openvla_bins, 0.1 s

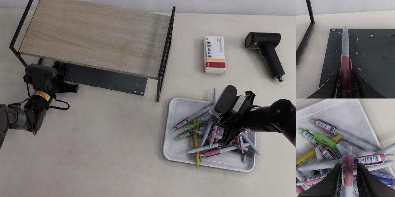R 195 55 837, -42 9 90, 54 -77 33, 19. L -274 -96 956, 20 -70 68, 98 21 -8, 13. Camera 877, 0 -37 -93

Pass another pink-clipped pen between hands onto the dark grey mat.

128 128 129 128 128 128 51 128 128 129 128 128 128 0
